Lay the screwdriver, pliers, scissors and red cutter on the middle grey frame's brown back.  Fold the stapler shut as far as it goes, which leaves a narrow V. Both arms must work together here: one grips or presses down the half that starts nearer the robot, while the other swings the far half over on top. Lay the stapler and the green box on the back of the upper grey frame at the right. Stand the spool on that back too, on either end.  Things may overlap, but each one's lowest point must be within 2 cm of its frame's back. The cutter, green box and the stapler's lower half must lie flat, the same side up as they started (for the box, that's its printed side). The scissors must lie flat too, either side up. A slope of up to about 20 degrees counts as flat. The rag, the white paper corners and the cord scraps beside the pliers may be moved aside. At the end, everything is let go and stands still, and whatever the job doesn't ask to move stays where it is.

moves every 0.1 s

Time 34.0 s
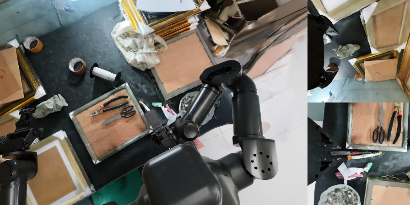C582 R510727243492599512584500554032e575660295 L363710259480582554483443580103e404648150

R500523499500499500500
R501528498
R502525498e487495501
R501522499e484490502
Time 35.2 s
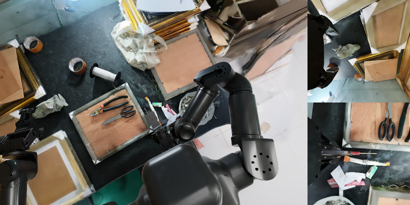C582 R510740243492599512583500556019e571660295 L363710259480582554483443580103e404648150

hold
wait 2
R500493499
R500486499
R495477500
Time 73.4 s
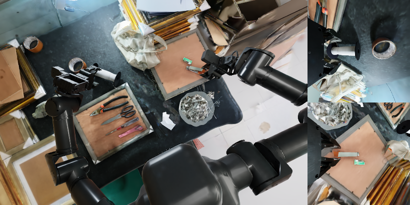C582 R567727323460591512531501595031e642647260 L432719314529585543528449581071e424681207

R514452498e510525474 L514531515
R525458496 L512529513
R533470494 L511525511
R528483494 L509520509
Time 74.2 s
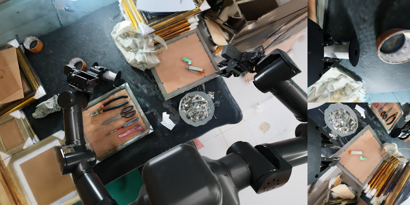C582 R581710321459590514532500595031e647656246 L437732321529586542528450582042e429682215

L502501500500500500460
L502501500500501500460
L502501500500501500460
hold
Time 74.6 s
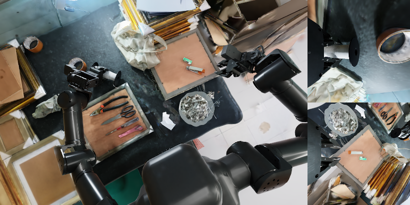C582 R581710321459590514532500595031e647656246 L437732321530586542528450582042e429682215

hold
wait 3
L500491501
L500481502
L506466504
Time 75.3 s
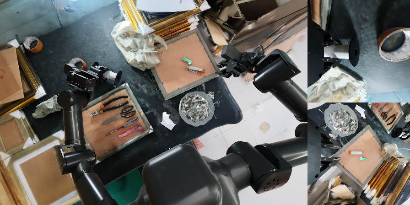C582 R581710321459590514532500595031e647656246 L438729321530586541529451582042e429681215

L511457505
L511464504
L509474503
L505487502
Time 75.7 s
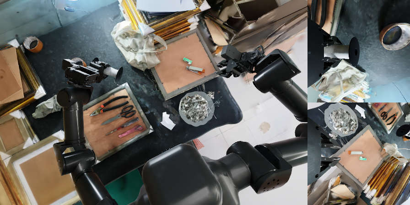C582 R581710321459590514532500595031e647656246 L442718322529586542529450582042e429681215

L502493502
L499497501
L499497501
L499497501
L499497501
L499497501
L499498500
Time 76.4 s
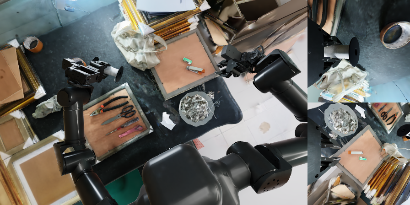C582 R581710321459590514532500595031e647656246 L443717322530586542529450582042e429681215

hold
hold
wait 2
L507498499503502503490
L515497498507505506490
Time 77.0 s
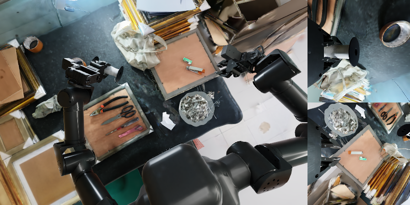C582 R581710321459590514532500595031e647656246 L444715322528585545531448579042e429682213

L533494494515511511490
L544493491521516515490
L556490488524520517490
L559490487525520518490
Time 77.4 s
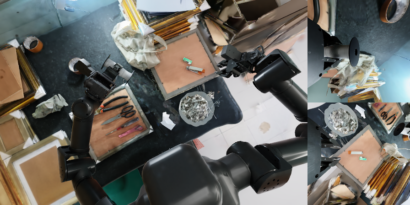C582 R581710321459590514532500595031e647656246 L457711321521576562555439557042e428687206

L562490487526521519490
L562491487526521519490
L562493489526521519490
L562495491526520519490
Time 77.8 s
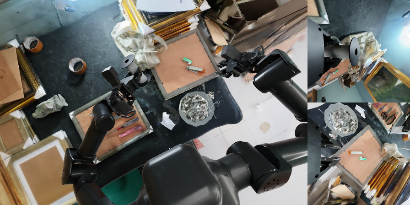C582 R581710321459590514532500595031e647656246 L480706318522553582583445513042e429692200

L567499495524520518490e518515500
L573500498523519517490e525516507
L576503502522519516490
L575506505522518516490
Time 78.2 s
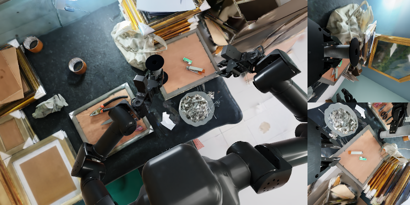C582 R581710321459590514532500595031e647656246 L510705320536527589593477470042e437697203

L562509506519515514490
L553509504516514512490e524505515
L532512504510509509490e518504509
L520514502505504504490
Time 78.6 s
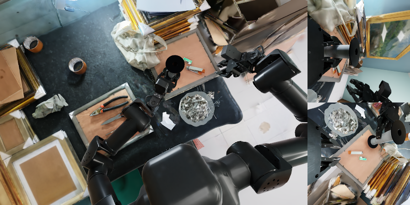C582 R581710321459590514532500595031e647656246 L528708322546515587588498453042e445699208

L510517501502501502490
L508519499
L505518498
L503518498
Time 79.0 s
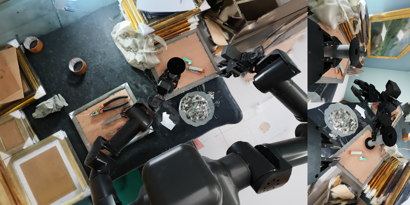C582 R581710321459590514532500595031e647656246 L529714323546515587588500453042e448700208

L503510499
L503504499
L503501499
L503501499
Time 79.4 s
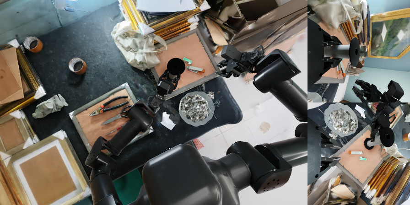C582 R581710321459590514532500595031e647656246 L529716323546515587588500453042e448701208

L503501499
L502501499
L502501499
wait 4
L500501499500501500533
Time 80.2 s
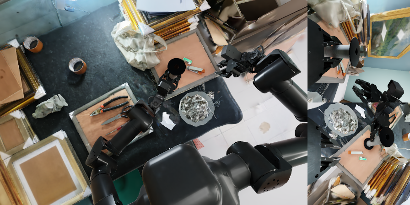C582 R581710321459590514532500595031e647656246 L530716322547515587588500452043e449701208

L500501499500501500533
L499500500500500500529
L498500501500499500511
hold
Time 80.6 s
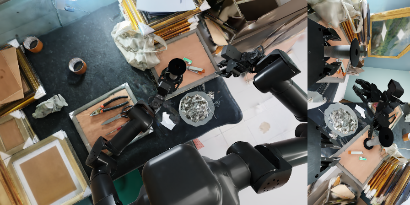C582 R581710321459590514532500595031e647656246 L530716322547515587588500452073e449701208

hold
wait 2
L494495490
L488490480
L481483467
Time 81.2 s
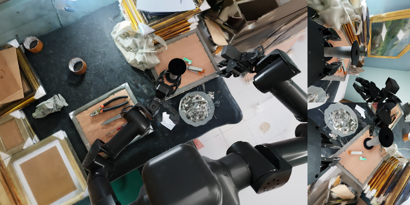C582 R581710321459590514532500595031e647656246 L527714317547515587588500453074e444700203

L477478459
L482481465
L488486476e485499478
L495493488e495502488
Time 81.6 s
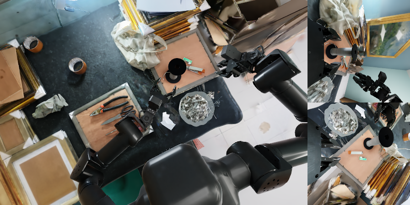C582 R581710321459590514532500595031e647656246 L520707305547515587588500452074e434699194

L498498496
hold
hold
hold
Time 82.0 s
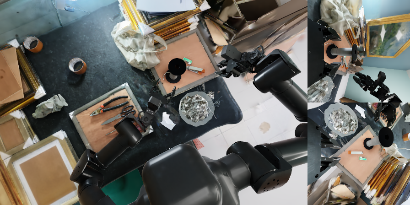C582 R581710321459590514532500595031e647656246 L520707304547515587588500453074e434699193

hold
hold
hold
hold
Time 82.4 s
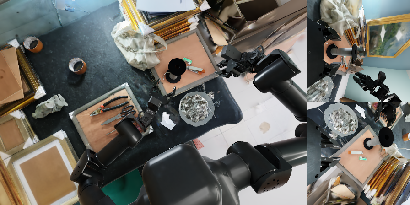C582 R581710321459590514532500595031e647656246 L520707304547515587588500453074e434699193

hold
hold
hold
hold
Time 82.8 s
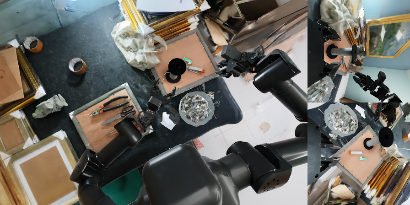C582 R581710321459590514532500595031e647656246 L520707304547515587588500453074e434699193

done
